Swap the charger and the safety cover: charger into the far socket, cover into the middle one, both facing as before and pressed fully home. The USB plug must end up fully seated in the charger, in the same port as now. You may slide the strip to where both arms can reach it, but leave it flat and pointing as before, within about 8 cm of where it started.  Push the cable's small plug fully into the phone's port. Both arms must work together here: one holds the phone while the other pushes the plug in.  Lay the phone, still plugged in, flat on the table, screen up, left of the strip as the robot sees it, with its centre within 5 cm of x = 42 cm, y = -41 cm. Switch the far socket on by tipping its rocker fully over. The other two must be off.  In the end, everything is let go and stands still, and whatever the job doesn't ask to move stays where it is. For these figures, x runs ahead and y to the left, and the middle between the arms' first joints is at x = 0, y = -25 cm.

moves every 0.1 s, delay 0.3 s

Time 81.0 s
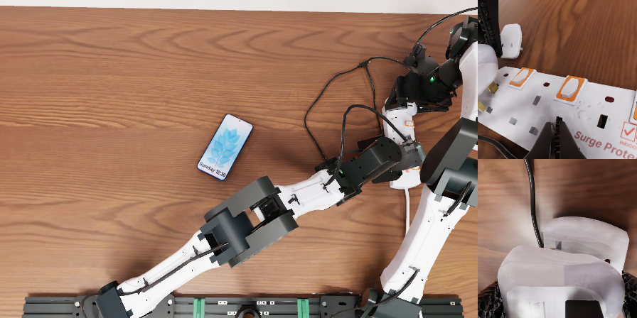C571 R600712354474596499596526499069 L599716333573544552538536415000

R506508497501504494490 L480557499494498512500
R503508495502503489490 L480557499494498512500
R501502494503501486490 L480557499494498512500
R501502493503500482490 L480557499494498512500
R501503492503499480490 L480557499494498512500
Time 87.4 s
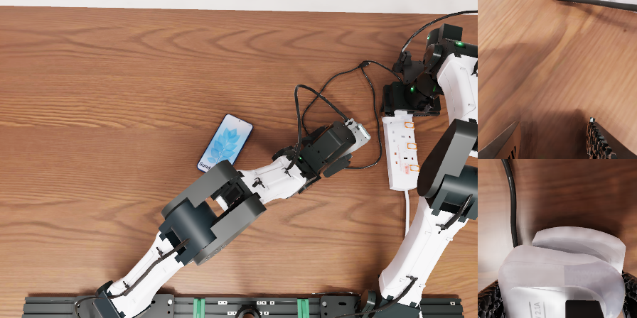C571 R600716353495600505600505498069 L564722338551567555559520422040

R502500521504499500490 L490435533500480486500
R501500520504499500490 L495435530503483486500
R500500517504499500490 L502434527507488486500
R500500515504499500490 L501439527505487487500
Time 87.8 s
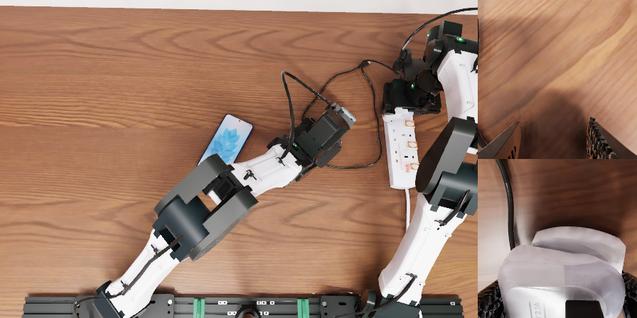C571 R600716354496600503600504498069 L556721343540573556573512433040

R500500514504499500490 L499442528503486488500
R500500514504499500490 L499442531504485487500
R499500514504499500490 L502451531506489488500
R499500512503499501490 L506461526507492490500
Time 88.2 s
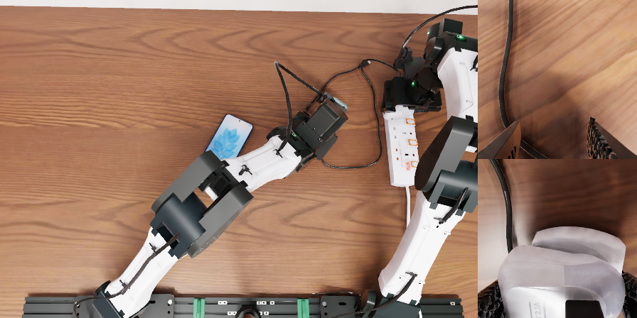C571 R601716355496600503600504498069 L552719346534575556581507441040

R499500512503499501490 L509468522507495492500
R498500509 L509474520506496493500
R498500505 L508479520506497494500
R498501503 L507478521506497494500
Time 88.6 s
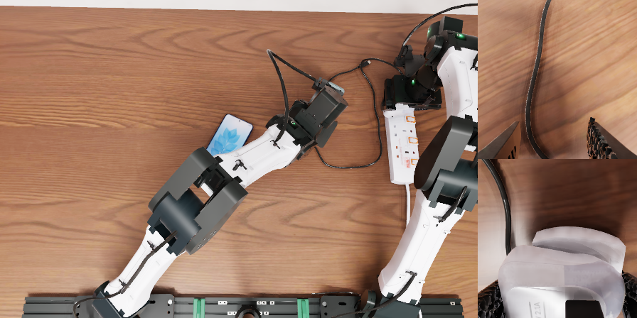C571 R601716358496600505600504498069 L552714351533574559586503448040

R498501502 L508476522506497494500
R498501502 L509472521507497493500
R498500501 L509470518507497493500
R498500501 L508470516507497493500
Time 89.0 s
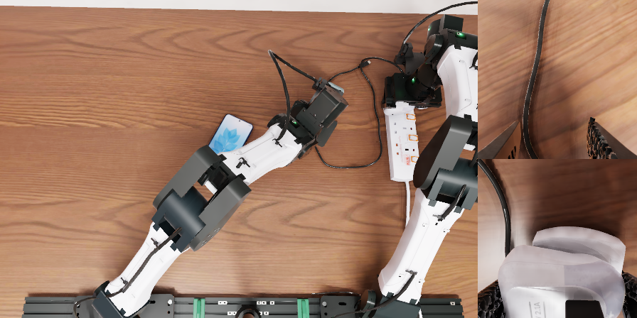C571 R601716358497600506600503498069 L552718352532575558586503449040

R498501501 L508469516507497493500
R498501501 L507469516506497494500
L507470515506497494500
R498500500 L505474513505498495500
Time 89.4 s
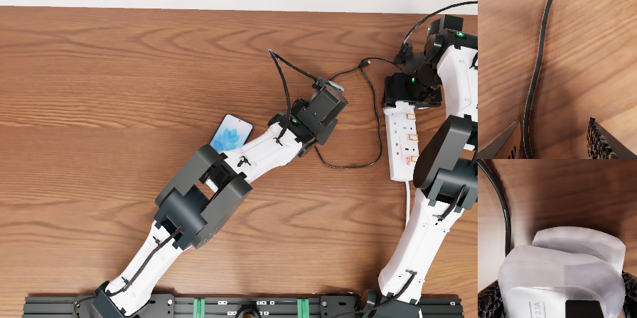C571 R601716359497600506600503498069 L552718354532574559586503449040

L501484508503498497500
R498500500 L501488505502499498500
R498500500 L501490503
R498501500 L502492501
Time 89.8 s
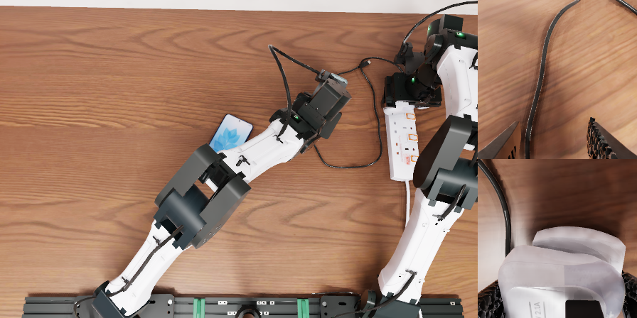C571 R601716359497600506600503498069 L554713357534571562587502450040

R498500500 L501494500
L501494500
L501494500
L501494500
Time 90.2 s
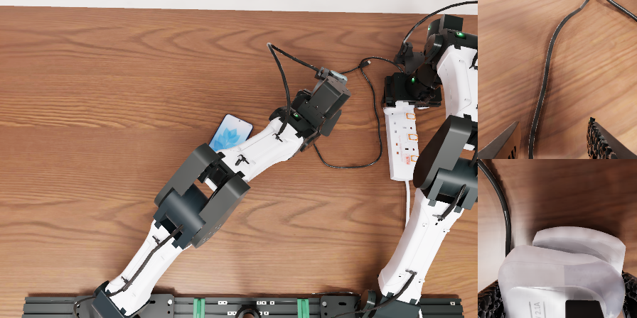C571 R601716359497600506600503498069 L554712357534570563587501451040

L501495500
L501494500
L501495500
L501495500
L501495500
L501495500
L501495500
L501496500
L500497500
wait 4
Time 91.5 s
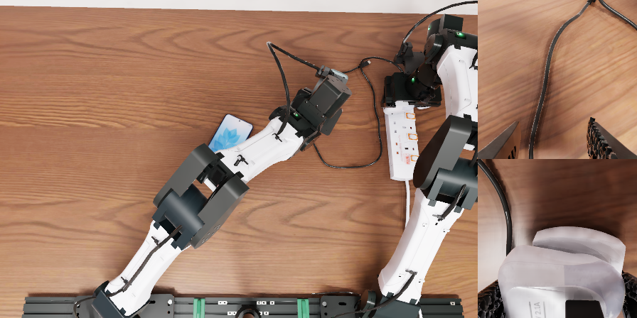C571 R601716359496600506600504498069 L554711358535569563587501451040

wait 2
R500500499499500500522
R500500499499500500522
R500500500499500500519
R505497499
R506495500500501497500
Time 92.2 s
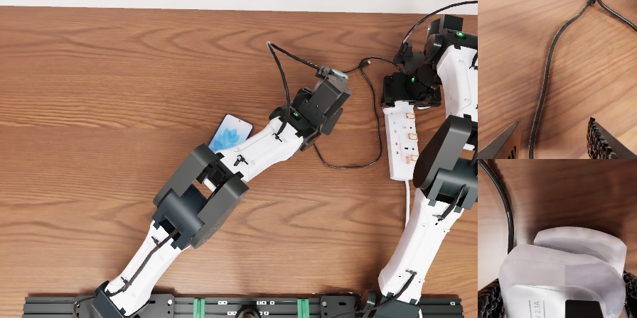C571 R601717359495600506600505498080 L554711358535569563587501451040

R507495501501501497500
R507495501501501497500
R506496501501501497500
R505496501
